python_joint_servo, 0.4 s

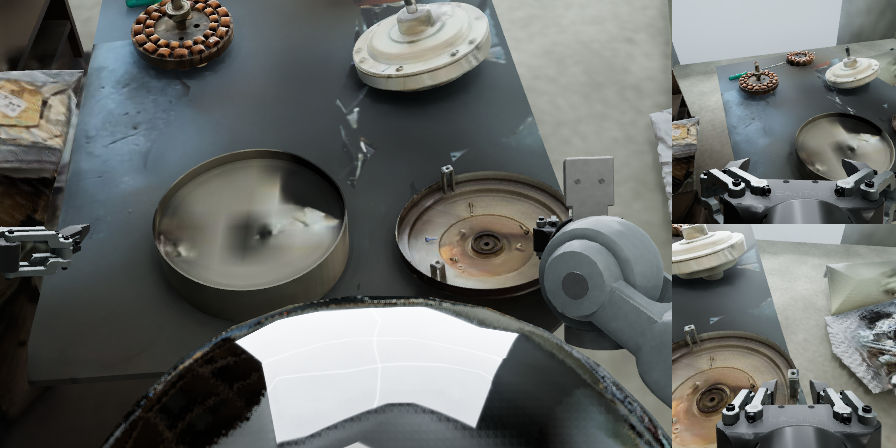R joints -9 54 -29 91 89 -32 59, 686 -196 57, 74 -12 -66, -7 -99 9, 37. L joints 86 -1 -54 -118 -96 31 -16, 546 328 227, 80 -21 -56, -26 -97 -1, 101. Camera -12 -1 866, 65 7 -76, 5 -100 -5
right.servo_j([-0.164, 0.935, -0.500, 1.583, 1.555, -0.561, 1.032])
right.gripper.move(0.037)
left.servo_j([1.493, -0.018, -0.950, -2.066, -1.670, 0.533, -0.274])
left.gripper.move(0.101)

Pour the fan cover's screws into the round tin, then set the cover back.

right.servo_j([-0.106, 0.923, -0.595, 1.547, 1.582, -0.503, 1.008])
right.gripper.move(0.000)
